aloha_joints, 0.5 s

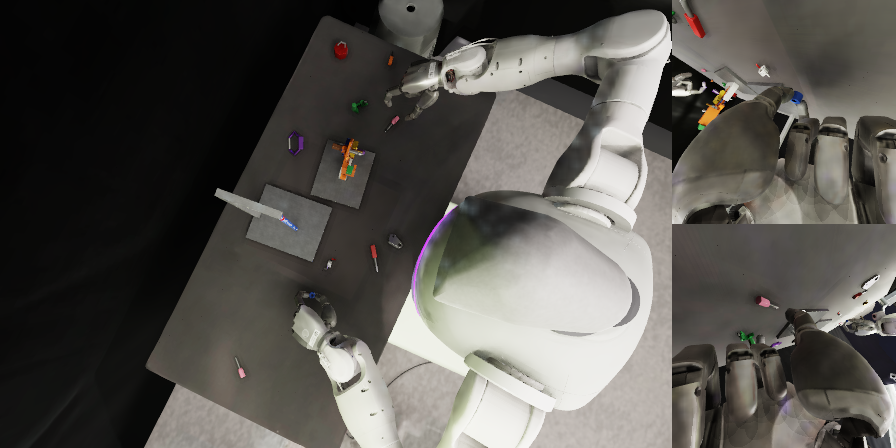R joints 7 -86 49 97 -89 -10 10, 370 -364 63, 11 42 -90, -96 27 1, 52, tips -58 -56 202, -56 -118 202, -29 -70 100, -9 -76 95, 8 -85 85. L joints -8 -70 60 116 -101 -15 -23, 361 226 55, 22 -47 -86, 91 41 1, 13, tips -42 86 190, -42 107 191, -23 78 97, -4 79 90, 17 85 83. Camera 347 107 1089, 4 -9 -100, -90 -44 0
[-0.141, -1.215, 1.054, 2.033, -1.760, -0.255, -0.408, 0.14, -0.042, 0.086, 0.190, -0.042, 0.107, 0.191, -0.023, 0.078, 0.097, -0.004, 0.079, 0.090, 0.017, 0.085, 0.083, 0.118, -1.496, 0.861, 1.688, -1.545, -0.181, 0.183, 0.55, -0.058, -0.056, 0.202, -0.056, -0.118, 0.202, -0.029, -0.070, 0.100, -0.009, -0.076, 0.095, 0.008, -0.085, 0.085]

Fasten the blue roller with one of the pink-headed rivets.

[-0.141, -1.215, 1.054, 2.033, -1.760, -0.255, -0.408, 0.00, -0.042, 0.086, 0.191, -0.042, 0.107, 0.191, -0.023, 0.078, 0.097, -0.004, 0.079, 0.090, 0.017, 0.085, 0.083, 0.117, -1.500, 0.857, 1.687, -1.580, -0.187, 0.188, 0.54, -0.058, -0.056, 0.202, -0.056, -0.118, 0.202, -0.029, -0.070, 0.100, -0.009, -0.076, 0.095, 0.008, -0.085, 0.085]
